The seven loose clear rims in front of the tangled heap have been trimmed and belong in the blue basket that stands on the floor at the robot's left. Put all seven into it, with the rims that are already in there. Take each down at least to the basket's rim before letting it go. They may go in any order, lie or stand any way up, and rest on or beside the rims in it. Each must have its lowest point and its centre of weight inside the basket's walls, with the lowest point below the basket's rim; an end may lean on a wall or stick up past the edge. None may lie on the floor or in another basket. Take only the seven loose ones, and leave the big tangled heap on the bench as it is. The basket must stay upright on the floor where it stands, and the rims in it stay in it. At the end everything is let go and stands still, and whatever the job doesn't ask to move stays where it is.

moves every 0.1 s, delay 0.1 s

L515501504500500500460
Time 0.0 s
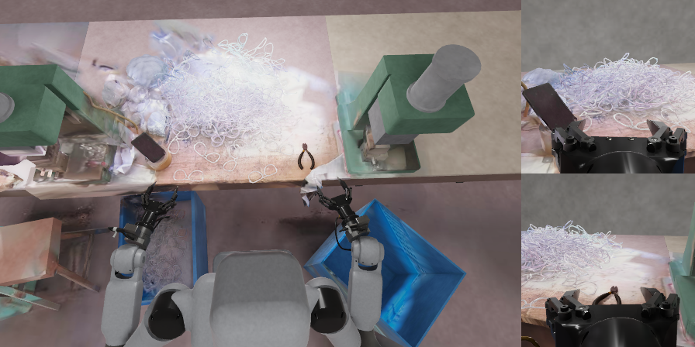C569 R569760340472522593596502528088e587768186 L412754339525521595597498475088e392752176

L529503507500500500460
L540503508500501500460
L540503508500501500473e483498516
L540502507500502499485e479496520
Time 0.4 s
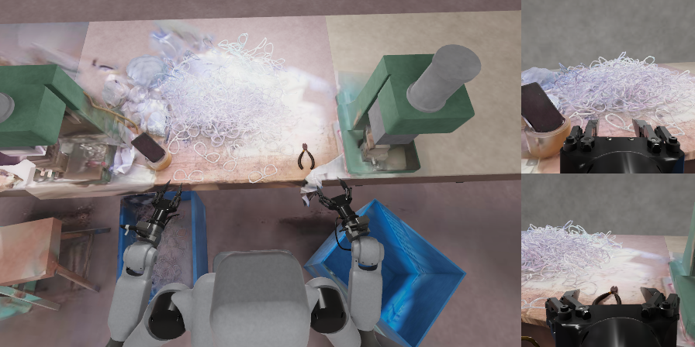C569 R569760340472522593596502528088e587768186 L422755341523521595597498477043e390755180

L540504506500502500494
L540505507
L541505507
L540504506e488510532
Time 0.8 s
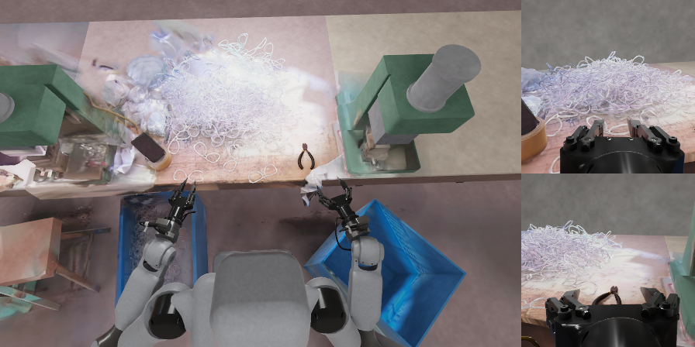C569 R569760340472522593596502528088e587768186 L436757344523521595597499477033e385756190

L540504506497504500500e483507539
L541506505494506502500
L538503507495505504500
L538503506492508505500e492512557
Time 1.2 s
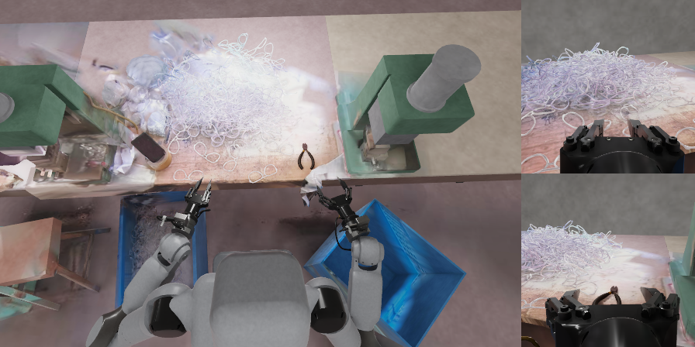C569 R569760340472522593596502528088e587768186 L451761346526528592596500473033e380760207

L538504505488510506500e467479578
L533502507488511509500
L532504507488511510500
L531504508488510510500e481440587
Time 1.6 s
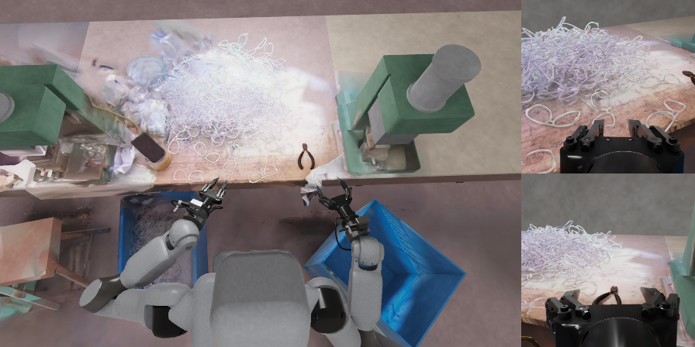C569 R569760340472522593596502528088e587768186 L467765347535547581592501460033e372753236

L531505507488511510500e492437581
L530505508488511510500
L529506509488510510500
L528507508488510509500e518434560
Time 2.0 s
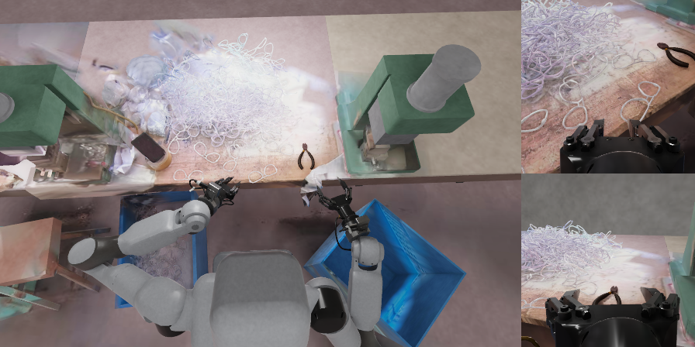C569 R569760340472522593596502528088e587768186 L482769348540567563584501445033e370730268

L522506507490508508500e520436548
L513504507494505507500
L512505505495505506500
L513506502494504504500e518463520
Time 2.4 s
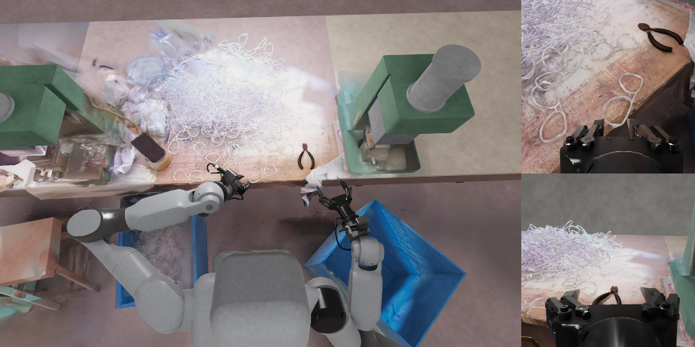C569 R569760340472522593596502528088e587768186 L492773349539578548577501436033e378709286

L510504504495503504500e517464517
L506503504496503504500
L505503503497502502500
L505503502497502502500
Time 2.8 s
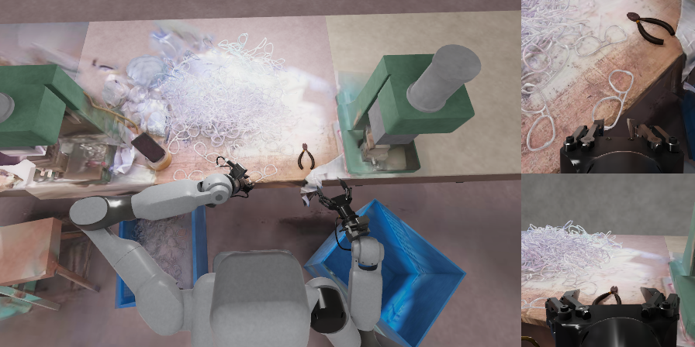C569 R569760340472522593596502528088e587768186 L496775349537583541574500432033e384698292

L505504500497502502500e512475507
L505502502498502502500
L504503502497502502500
L503502501e511480504
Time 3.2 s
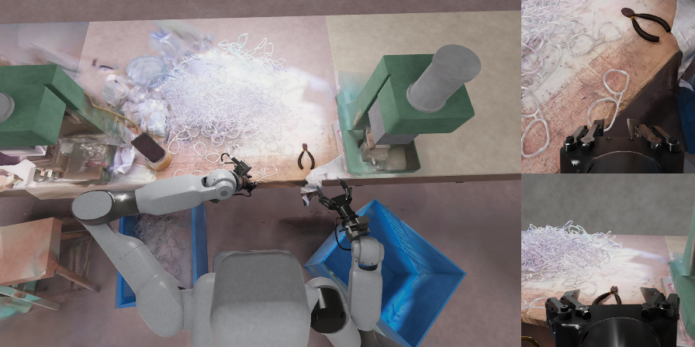C569 R569760340472522593596502528088e587768186 L499776349537586536571499430033e388691295

Le507484501
L498500501
hold
hold
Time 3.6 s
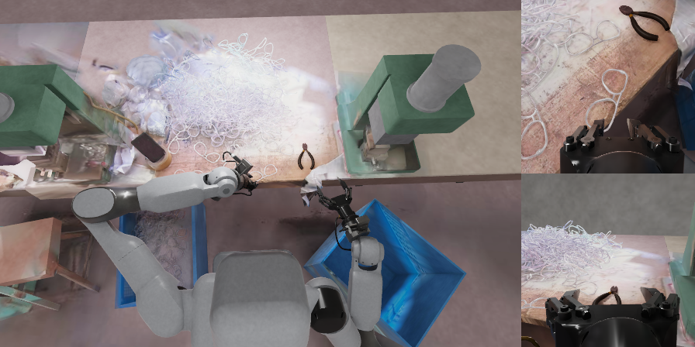C569 R569760340472522593596502528088e587768186 L499776349536587534571498429033e391687296

hold
L508512506
L515523513
L512520509e521493514
L507517507500500501500e520486510
L505517510
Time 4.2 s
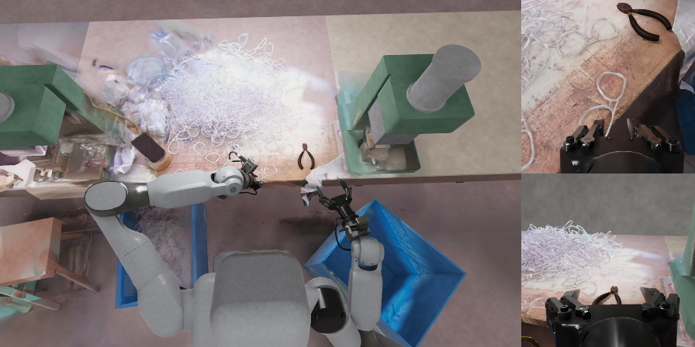C569 R569760340472522593596502528088e587768186 L505783352537586534571498429033e397687300

L505519508
L505517506e516494508
L503512504e516485505
L499506504
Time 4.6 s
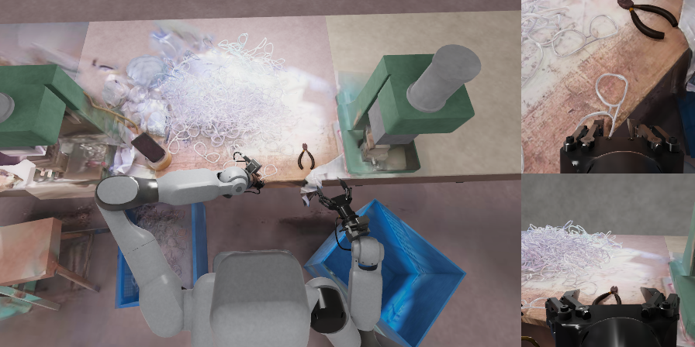C569 R569760340472522593596502528088e587768186 L507789355536587534571498429033e403685303

L499502503500500501467
L500501501500500500467e504496501
L500500500500500500479
hold
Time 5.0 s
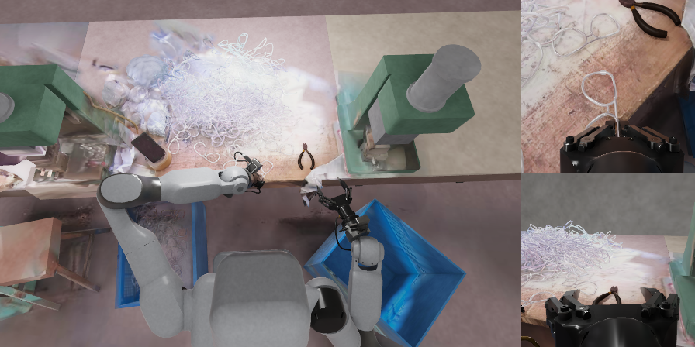C569 R569760340472522593596502528088e587768186 L507790356536587535571499429004e405682304

hold
hold
L497491499
L495482499
L487474498
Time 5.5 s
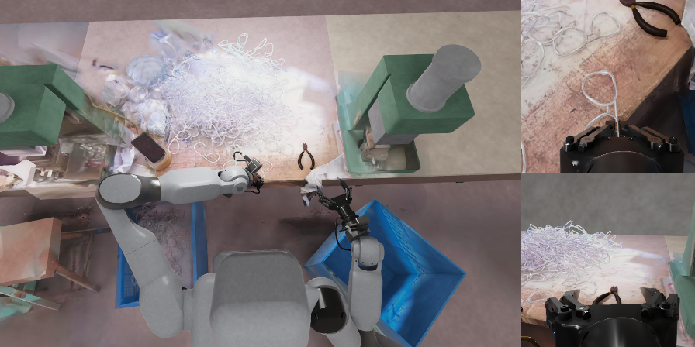C569 R569760340472522593596502528088e587768186 L506789356535587534571499429004e405680302

L480471495e486470478
L475471493e484467473
L471472494
L482485496
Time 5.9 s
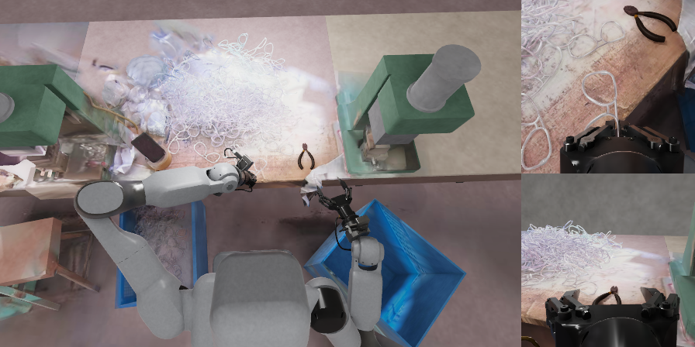C569 R569760340472522593596502528088e587768186 L498777353536587534571499429004e399671295

L495495499e498493494
Le503495499
hold
hold
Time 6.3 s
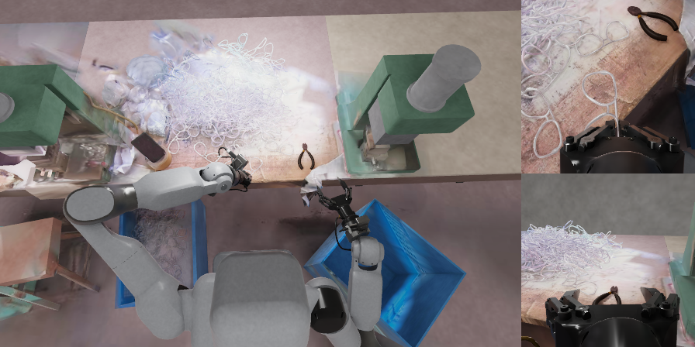C569 R569760340472522593596502528088e587768186 L495775353536587535571499429004e396667291

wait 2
L491498488498499503497
L483496477497499505497
L478495473497499506497
L475497473496499506497e502472479
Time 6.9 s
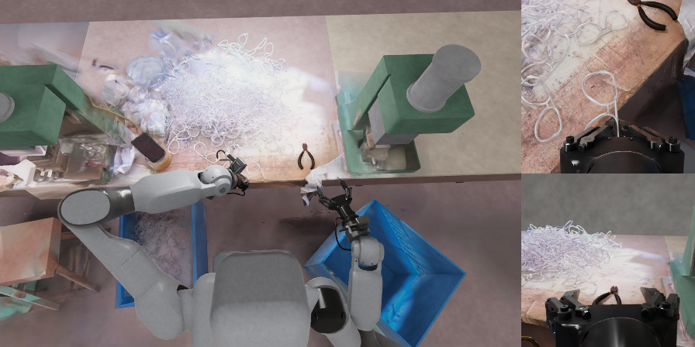C569 R569760340472522593596502528088e587768186 L491774347531589532572500430004e395664288

L476497474497499506497e506468479
L473498477498499507497
L473501476497499507497
L473501477496498506497e503479480
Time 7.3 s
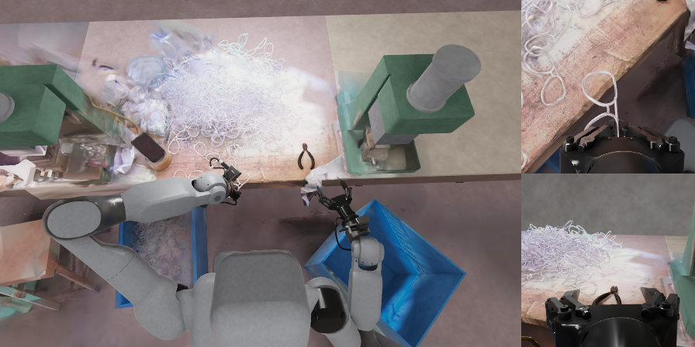C569 R569760340472522593596502528088e587768186 L480774336523593528572503431004e395655280

L473503478497499506497e506477480
L469505480497499507497
L471506478496499506497
L471508481497498506497e505485485
